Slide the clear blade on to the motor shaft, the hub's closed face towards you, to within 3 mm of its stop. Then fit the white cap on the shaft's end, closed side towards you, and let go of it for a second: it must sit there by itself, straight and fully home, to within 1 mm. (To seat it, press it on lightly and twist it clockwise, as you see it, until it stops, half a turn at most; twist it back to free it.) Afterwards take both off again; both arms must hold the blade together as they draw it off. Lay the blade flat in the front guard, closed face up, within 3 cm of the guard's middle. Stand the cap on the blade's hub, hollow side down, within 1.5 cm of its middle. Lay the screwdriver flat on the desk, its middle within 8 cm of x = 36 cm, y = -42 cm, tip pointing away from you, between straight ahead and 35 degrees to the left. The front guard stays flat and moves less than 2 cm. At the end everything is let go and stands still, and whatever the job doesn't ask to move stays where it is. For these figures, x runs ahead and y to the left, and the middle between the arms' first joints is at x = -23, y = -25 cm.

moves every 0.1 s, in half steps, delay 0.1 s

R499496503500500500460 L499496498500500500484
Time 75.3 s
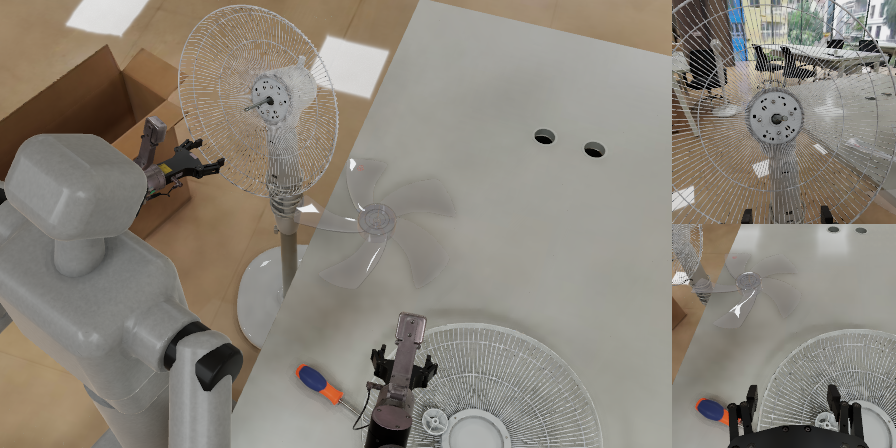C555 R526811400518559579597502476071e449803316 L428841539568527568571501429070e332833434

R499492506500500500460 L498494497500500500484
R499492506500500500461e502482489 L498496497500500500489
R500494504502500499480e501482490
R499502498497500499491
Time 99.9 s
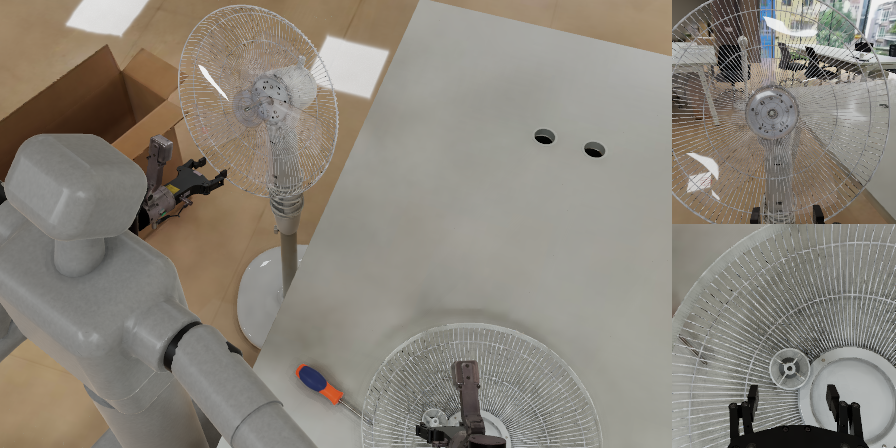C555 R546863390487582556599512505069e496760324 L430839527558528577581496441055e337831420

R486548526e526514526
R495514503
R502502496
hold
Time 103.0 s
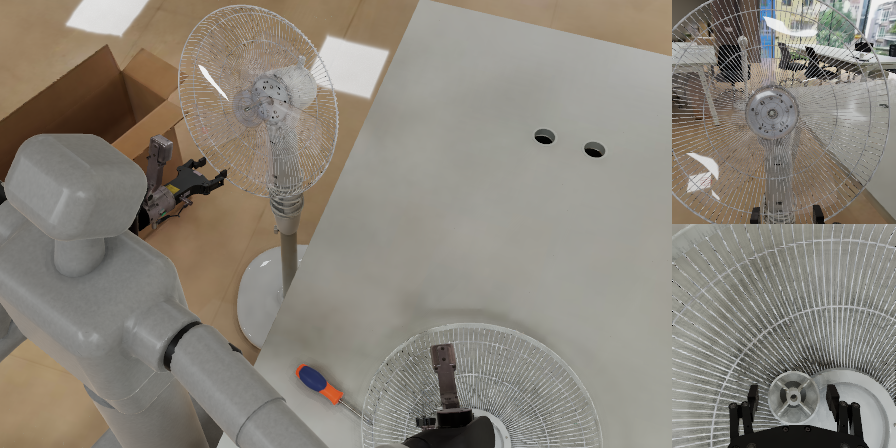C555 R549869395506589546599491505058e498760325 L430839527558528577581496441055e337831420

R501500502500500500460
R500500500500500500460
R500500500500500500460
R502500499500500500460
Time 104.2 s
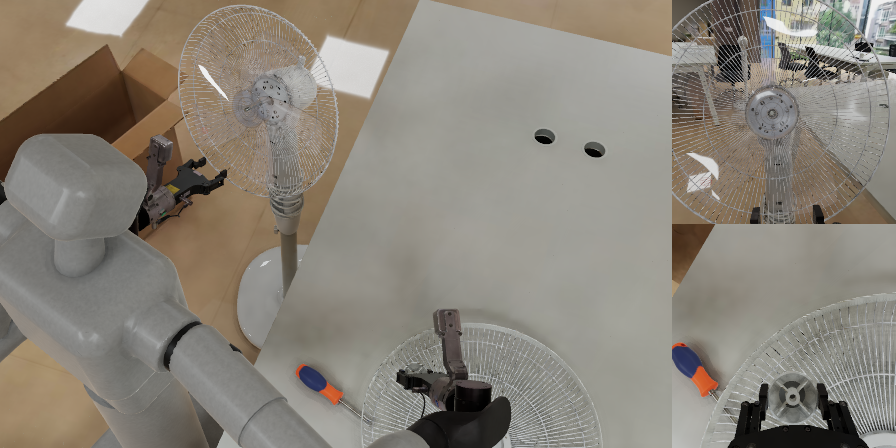C555 R532849413470574560595528513049e499762327 L430839527558528577581496441055e337831420

R457442556515494528490
R457442556515494528490
R475466532508496516490
R496490509
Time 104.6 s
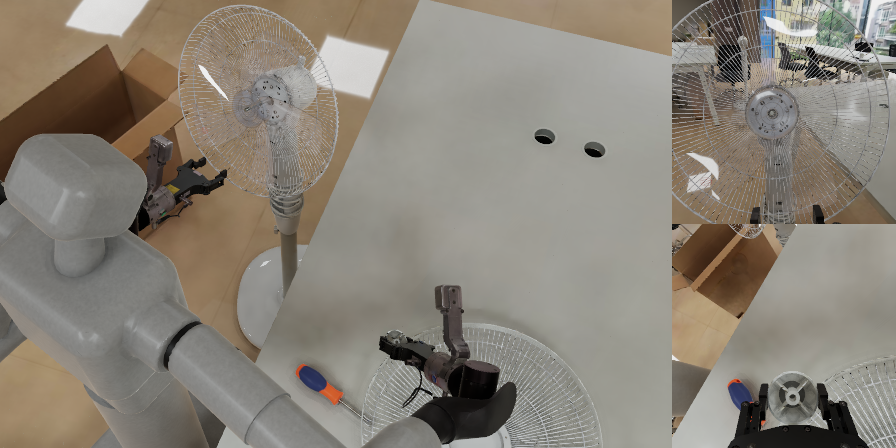C555 R524839423455562564588543519049e502763330 L430839527558528577581496441055e337831420

hold
hold
R492496517503498505490e507502507
R459486562510492515490e524510530
R410474612519484530490e543524556
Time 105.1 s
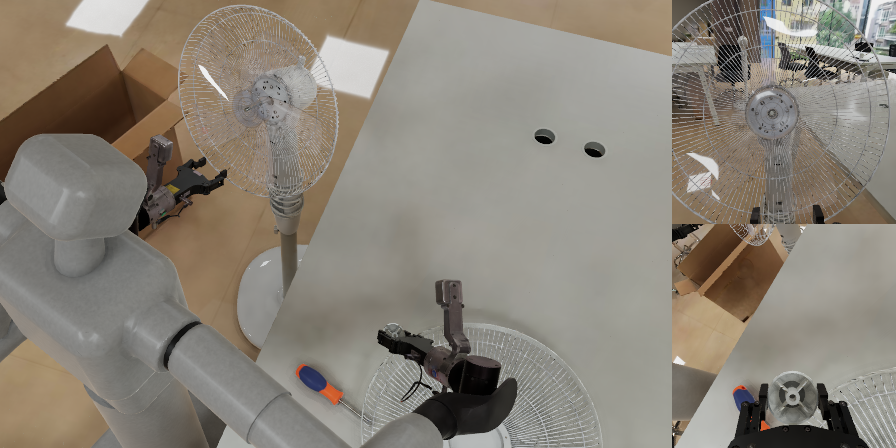C555 R522838426453559565587545521049e504764333 L430839527558528577581496441055e337831420

R363462646526478548490e551544581
R328448659531476563490e549568597
R315434648531480575490e534590599
R327426624529484579490e515602590
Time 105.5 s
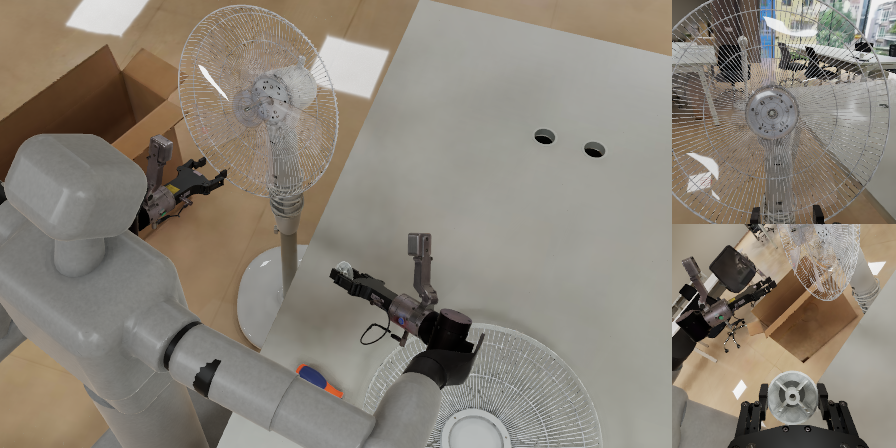C555 R491824460427516566556570545049e512776350 L430839527558528577581496441055e337831420

R359424594524490575490e498602575
R401434565516494563490e487586554
R443460536509496540490e487554532
R475486513503498517490e494524513
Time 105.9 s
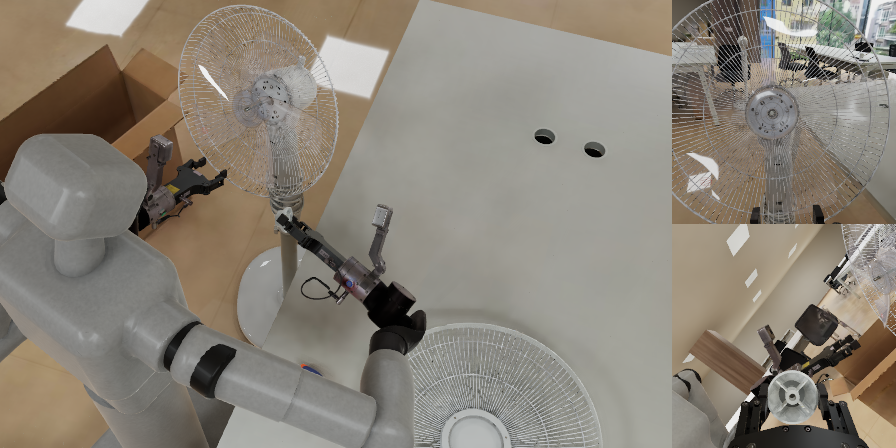C555 R470811475426475562520580557049e513791362 L430839527558528577581496441055e337831420

R494498502
hold
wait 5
L512490497503506498500e495502508
L544464487514520491500e483506530
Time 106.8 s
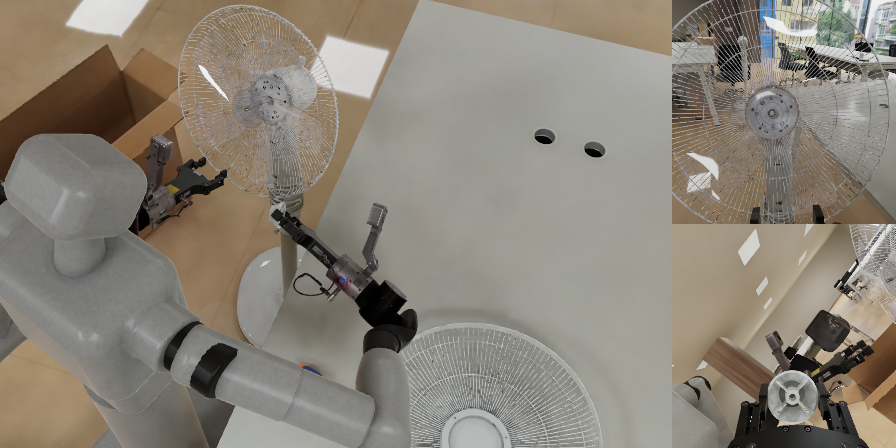C555 R469811475426473562519580557049e512793363 L431839527559527576580496440055e336831423

L580432469526540486500e469508563
L603410442534558483500e456508592
L605402415541572483500e451502614
L589408389546578487500e448490628
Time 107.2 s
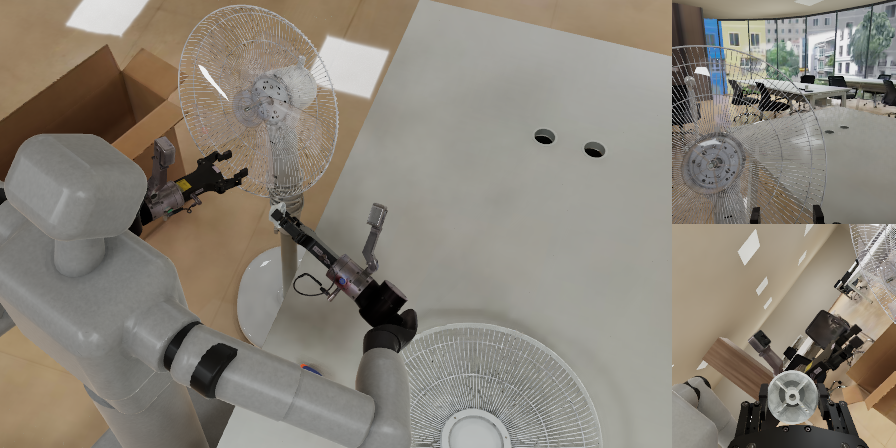C555 R469811475426473562519580557049e512793363 L451821515587502550550504413055e329831437

L560430374548580493500e449474632
L529456370547578499500e453462627
L500484384543570504500e457452615
L481502406538558507500e466450595
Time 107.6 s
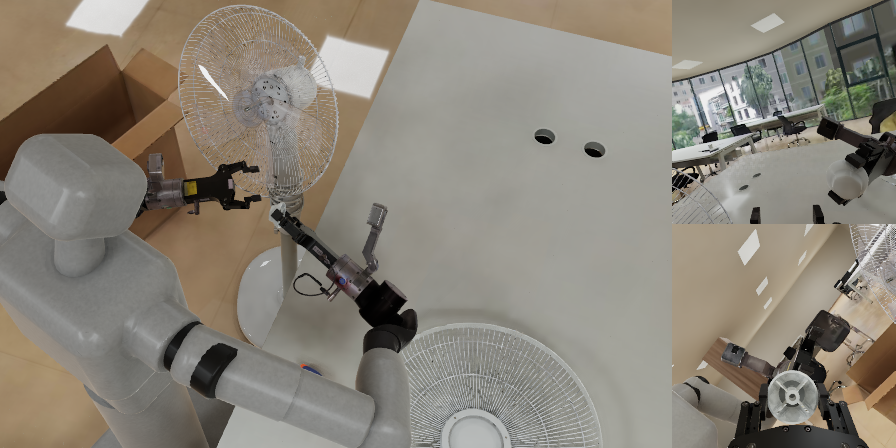C555 R469811475426473562519580557049e512793363 L458811491600491501504529404055e321827458

L474512436530544507500e474456571
L480510465518526505500e485470543
L491506489507508503500e495486518
hold
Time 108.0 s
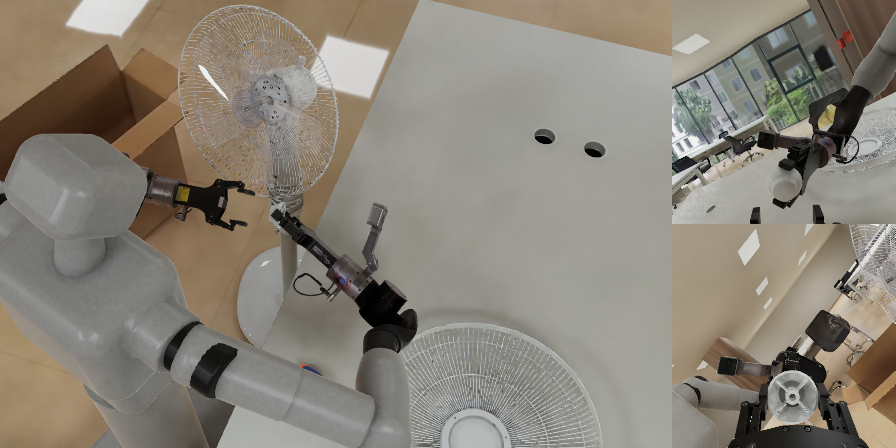C555 R469811475426473562519580557049e512793363 L454812479596496473478545413055e316819471

hold
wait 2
L527504497e525518503
L578504489e576546508
L594496481e592550510
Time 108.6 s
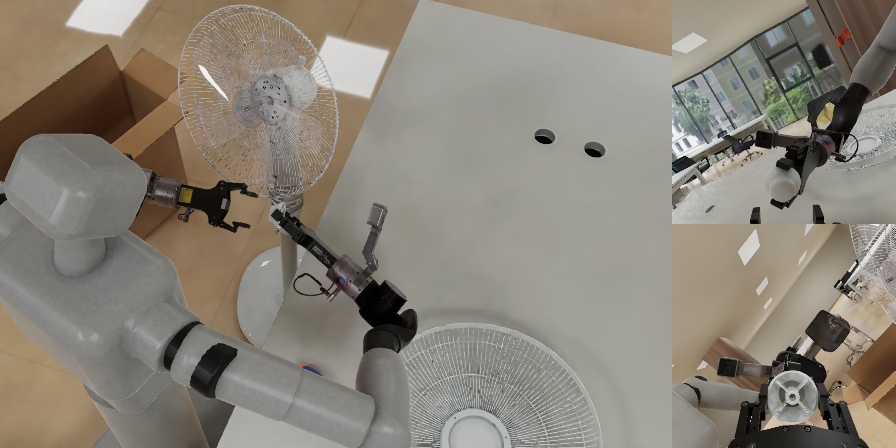C555 R469811475426473562519580557049e512793363 L461814478596498473477545414055e320821472

L554488485e554526506
L517492497
hold
hold
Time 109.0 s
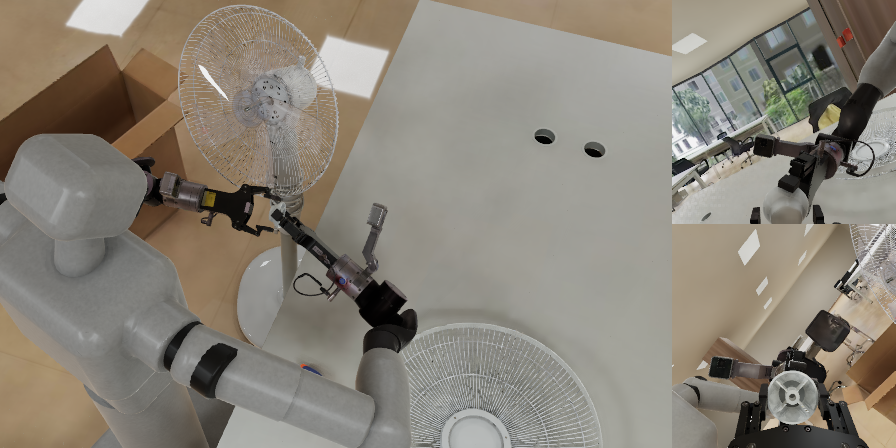C555 R469811475426473562519580557049e512793363 L468812476596497473477545414055e328826473

hold
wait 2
L500500500500500500460
L500500500500500500460
L500500500500500500460
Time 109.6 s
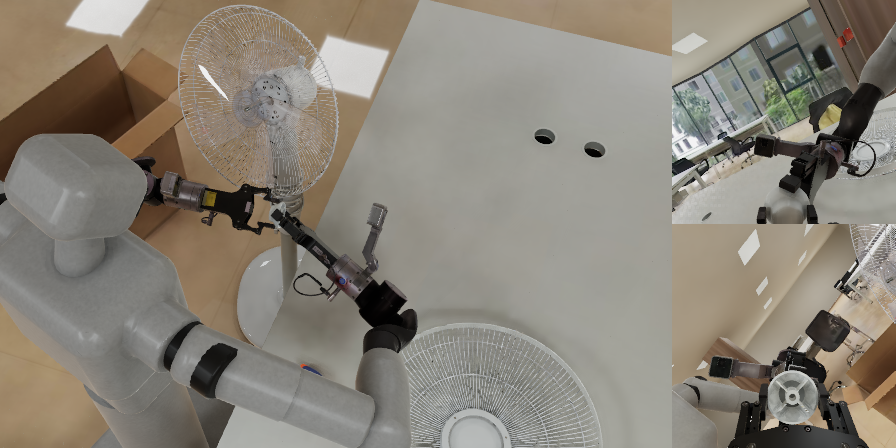C555 R469811475426473562519580557049e512793363 L468812476596497473477545414033e328826473

L500500500500500500468
L500500500500500500468
L500500500500500500468
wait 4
R500500500500500500514
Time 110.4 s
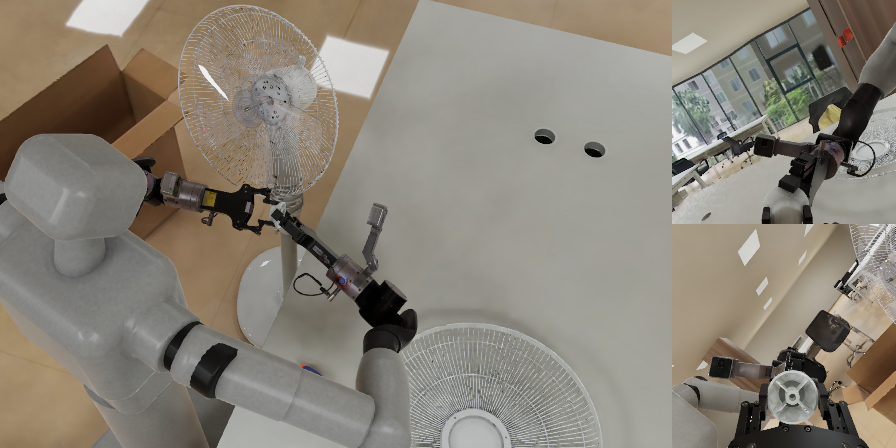C555 R469811475426473562519580557049e512793363 L468812476596497473477545414033e328826473

R500500500500500500513
R500500500500500500512
hold
hold
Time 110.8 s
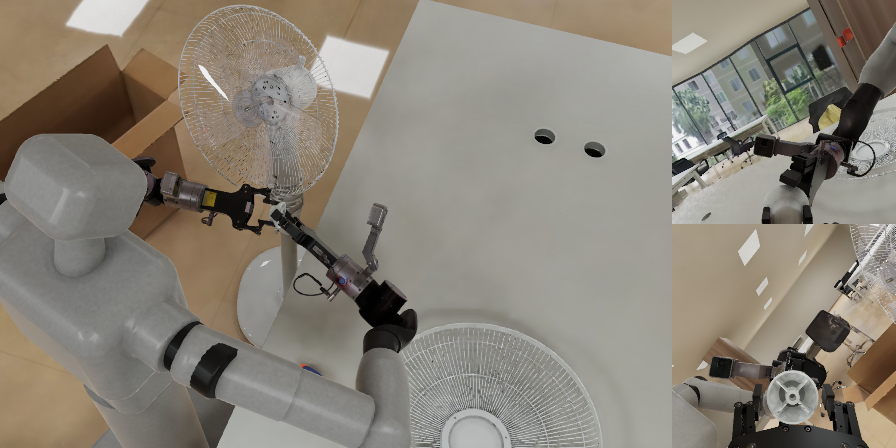C555 R469811475426473562519580557061e512793363 L468812476596497473477545414033e328826473

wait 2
R511498495
R522494493
R532496494
R530494495
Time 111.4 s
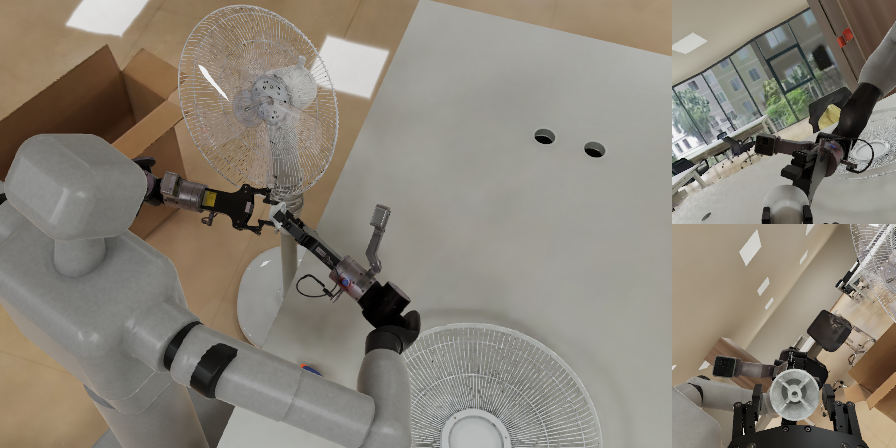C555 R471810474426473561518580557061e512793362 L468812476596497473477545414033e328826473

R541474490
R554452487
R553448490501502497460
R545454493501502497460
